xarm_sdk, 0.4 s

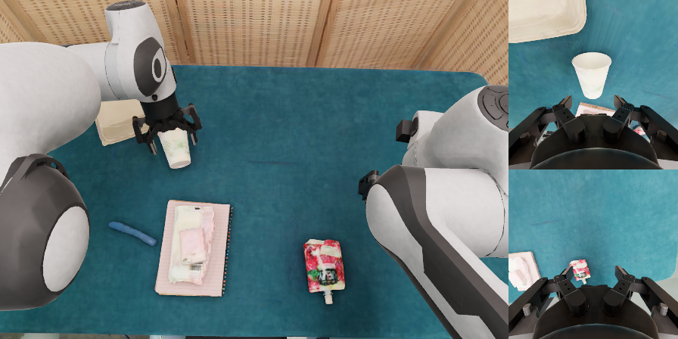R 369 -285 225, 0 0 -100, -16 -99 0, 85. L 533 160 83, -38 -12 -92, 30 -95 0, 85. Camera 172 -29 865, 37 0 -93, 3 -100 1
right.set_servo_cartesian([368.8, -284.5, 224.9, -179.8, 0.2, -8.9])
right.set_gripper_position(847)
left.set_servo_cartesian([532.7, 160.2, 82.7, 179.7, 23.3, 17.2])
left.set_gripper_position(846)

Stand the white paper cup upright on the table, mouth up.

right.set_servo_cartesian([369.0, -284.6, 224.8, -179.8, 0.2, -8.9])
left.set_servo_cartesian([532.4, 160.3, 78.9, 179.8, 23.4, 17.4])
left.set_gripper_position(848)
